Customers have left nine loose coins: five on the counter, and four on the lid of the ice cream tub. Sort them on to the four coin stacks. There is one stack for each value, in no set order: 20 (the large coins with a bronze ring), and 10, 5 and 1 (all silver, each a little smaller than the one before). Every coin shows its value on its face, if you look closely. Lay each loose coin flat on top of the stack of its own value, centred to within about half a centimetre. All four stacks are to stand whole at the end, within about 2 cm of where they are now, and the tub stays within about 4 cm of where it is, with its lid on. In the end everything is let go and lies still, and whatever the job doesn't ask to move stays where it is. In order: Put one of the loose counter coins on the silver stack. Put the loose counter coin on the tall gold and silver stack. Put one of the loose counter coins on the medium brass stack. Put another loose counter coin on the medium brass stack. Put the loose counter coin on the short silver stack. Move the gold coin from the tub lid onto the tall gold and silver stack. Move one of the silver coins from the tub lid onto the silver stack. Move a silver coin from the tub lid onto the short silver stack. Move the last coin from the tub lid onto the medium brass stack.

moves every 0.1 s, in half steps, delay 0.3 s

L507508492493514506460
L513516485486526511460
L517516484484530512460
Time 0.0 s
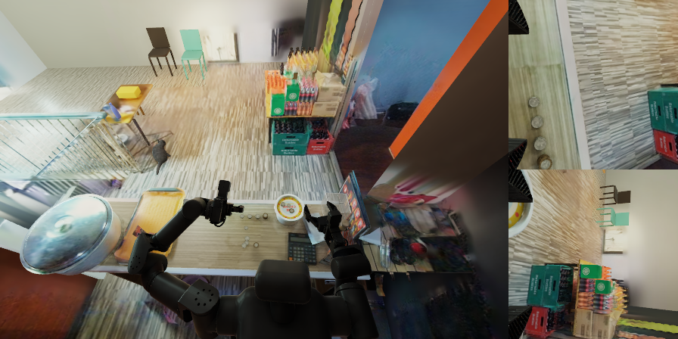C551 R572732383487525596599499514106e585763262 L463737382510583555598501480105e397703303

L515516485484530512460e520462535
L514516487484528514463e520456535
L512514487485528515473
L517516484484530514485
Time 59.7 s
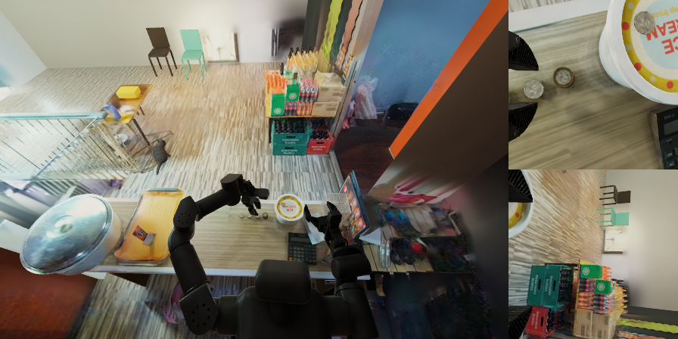C551 R572732383487525596599499514106e585763262 L500768389530595488465500406035e429686331

L597462512
L599480514502500502500
L580498510501500504500
L565506507
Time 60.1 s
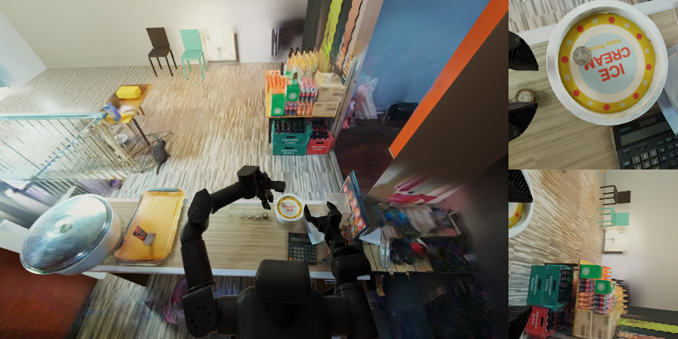C551 R572732383487525596599499514106e585763262 L518755391527596490465500406035e445680335

L542508507
L528508504
L515506503500500502500
L510504500
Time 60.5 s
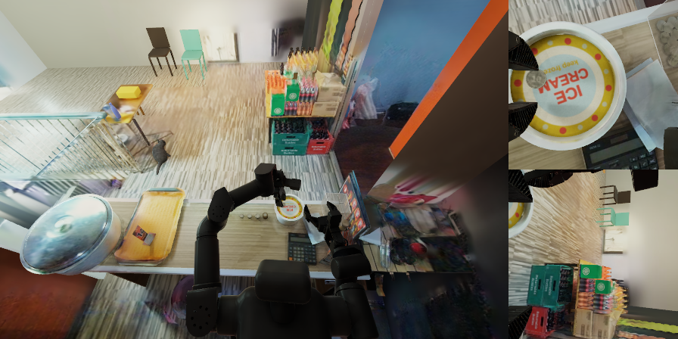C551 R572732383487525596599499514106e585763262 L534754393525596491465500406035e461680337

L504502499
hold
hold
hold
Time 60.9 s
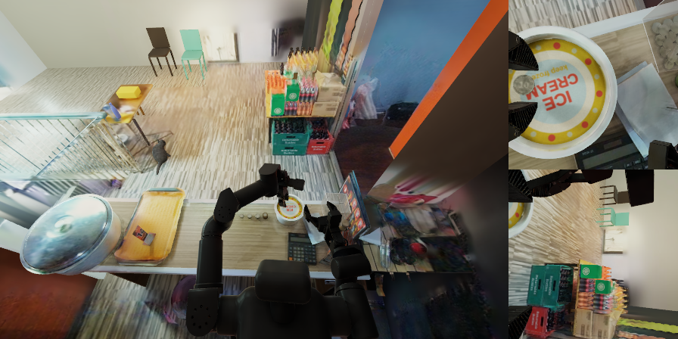C551 R572732383487525596599499514106e585763262 L537755393524597491465500406035e465682337

L502518502
L504534501
L504532499
L500520500
L500510502
L500506500
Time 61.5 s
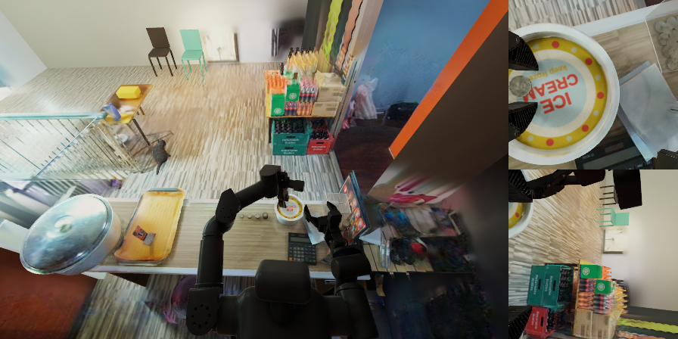C551 R572732383487525596599499514106e585763262 L537759394524597491465500406035e466683337

L502502500500500500485
L502502500500500500485
L500502500500500500489e496510501
L500502500500500500495e494510501
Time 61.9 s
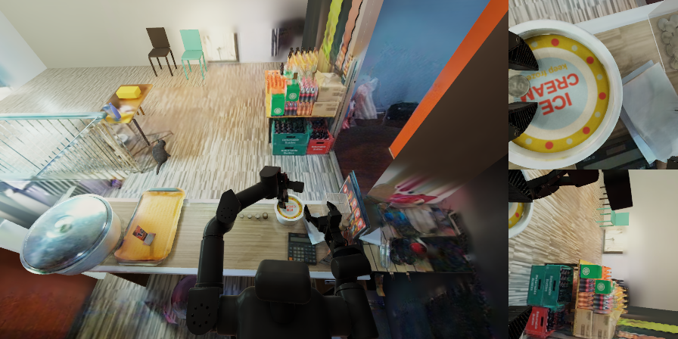C551 R572732383487525596599499514106e585763262 L537761394524597491465500406034e466685337

L502502498500498498495
L502502498500500498495
L500494498500500498505
L500488498
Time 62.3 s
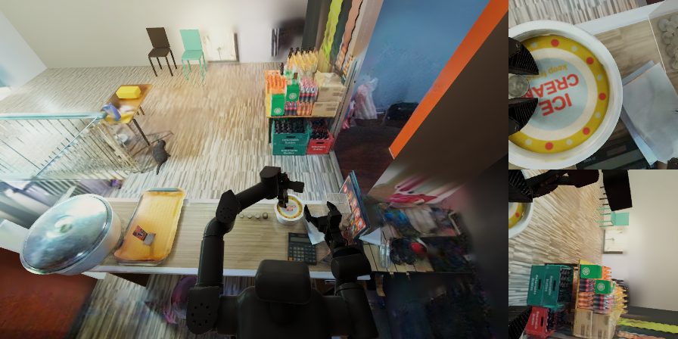C551 R572732383487525596599499514106e585763262 L537761394524597491465500406026e466686337

L489468498500498500500
L479450496500496500500
L445448493500492500500
L417458485500492498500
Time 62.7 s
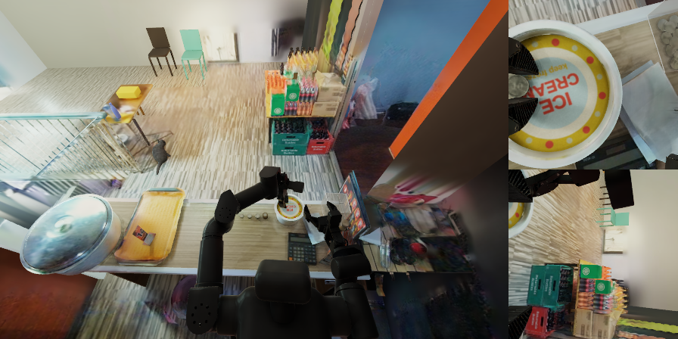C551 R572732383487525596599499514106e585763262 L537760393524597491465500406026e464685337

L403486484502492498500
L406512481502492500500
L418548481500494500500
L429570482498494500500
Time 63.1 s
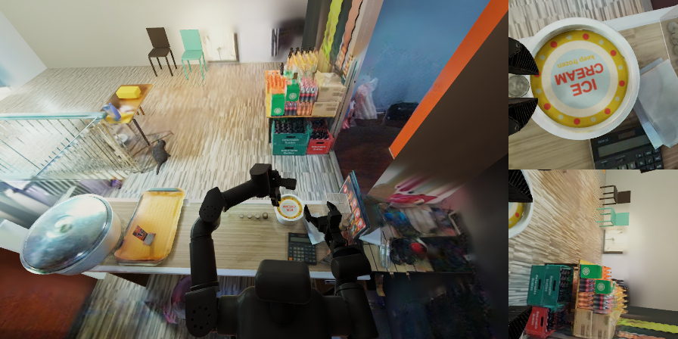C551 R572732383487525596599499514106e585763262 L526752392524597492469499405026e453680337

L443584483498492500500
L454586487498492500500
L467574489498494500500
L474560491498494500500
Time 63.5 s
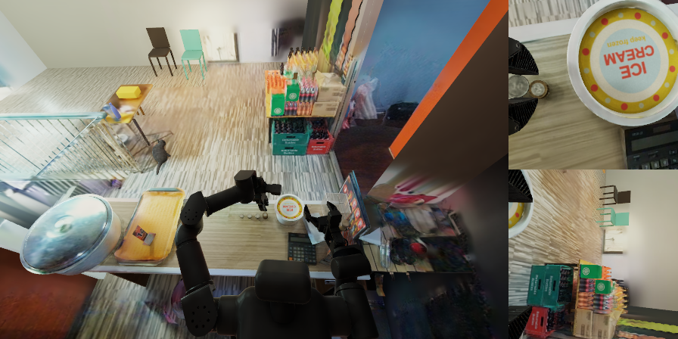C551 R572732383487525596599499514106e585763262 L508762389525597494475501403025e435683334

L484540493500494500500
L489530496
L495516497
L496510499
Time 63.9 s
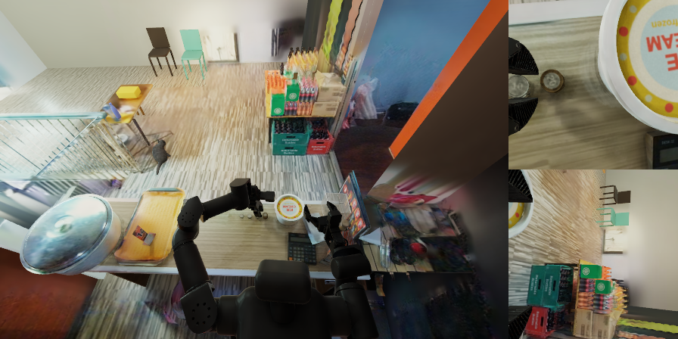C551 R572732383487525596599499514106e585763262 L502775387525597495480500402026e431689332

L496504501
L496502501
hold
hold
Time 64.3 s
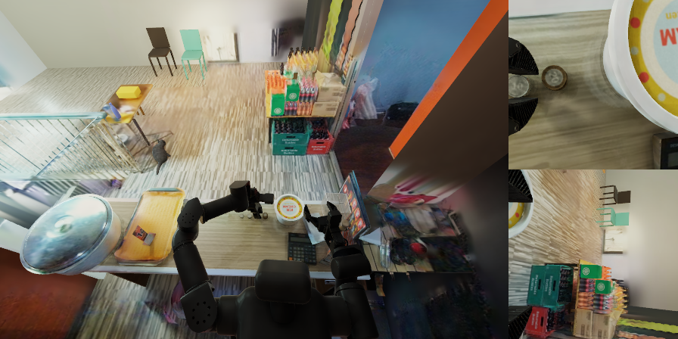C551 R572732383487525596599499514106e585763262 L501779387525597495481500402026e430691332

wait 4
L500504500
L502508500
L500506498
L500502500
L502500500500498500514
L502500500500498500509
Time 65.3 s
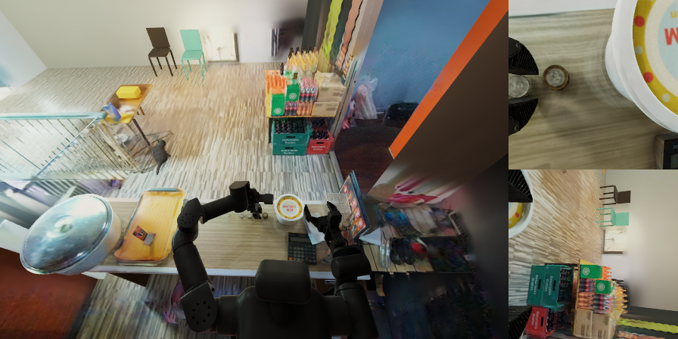C551 R572732383487525596599499514106e585763262 L500780387526597495481500402026e430691332

L502500500498500498506
hold
hold
hold
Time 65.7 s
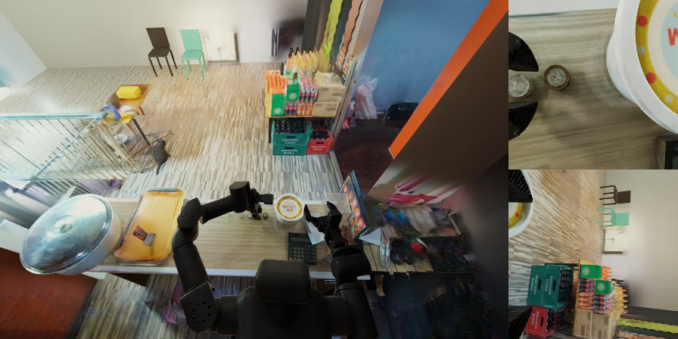C551 R572732383487525596599499514106e585763262 L500780387525597495482500402034e430691332

L504490499
L504482499
L484472503
L467468507
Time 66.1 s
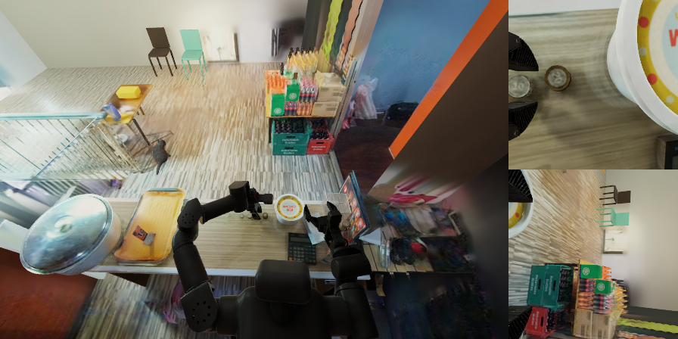C551 R572732383487525596599499514106e585763262 L500780387526596495482500402034e429691332

L444458514
L431450513
L424444516
L424444516
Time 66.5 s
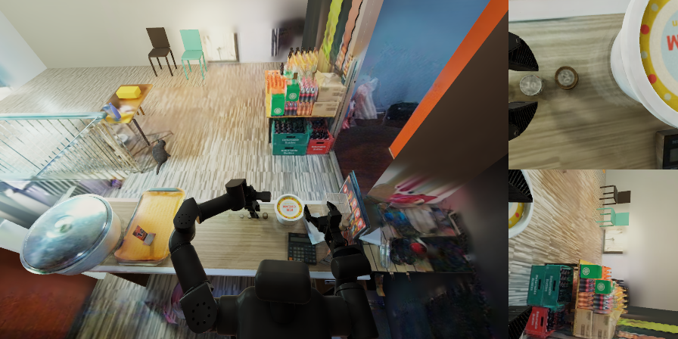C551 R572732383487525596599499514106e585763262 L496774387526596494482499402034e426688330

L428446515
L430450515
L442462514
L452472512
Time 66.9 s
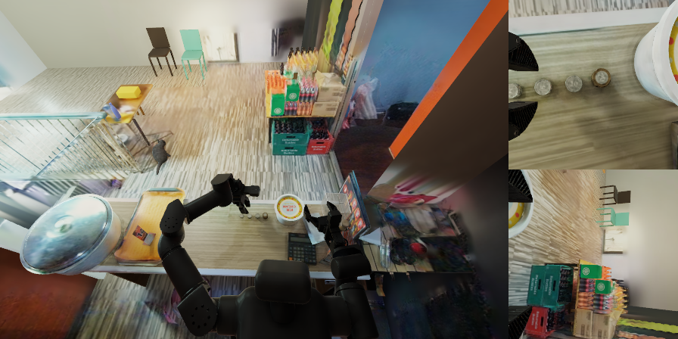C551 R572732383487525596599499514106e585763262 L481764389526596494481499402034e418684325

L465484507
L473490506
L482496504
L489498504
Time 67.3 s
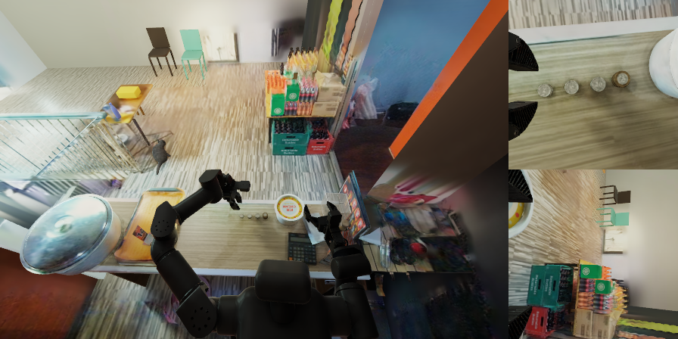C551 R572732383487525596599499514106e585763262 L471757392526596494481499402034e413681322

L492500502
L494500501
L496500501
hold
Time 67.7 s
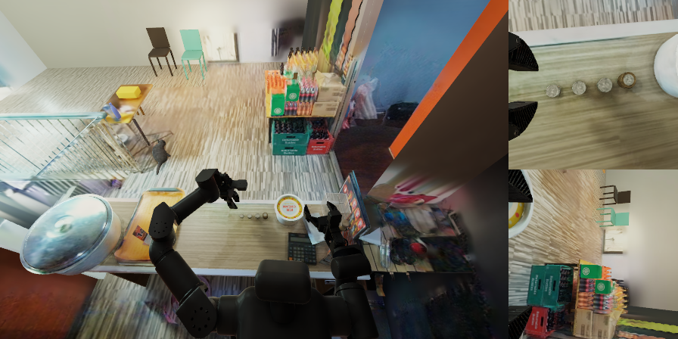C551 R572732383487525596599499514106e585763262 L468756392526596495482500402034e412681321

hold
hold
hold
hold
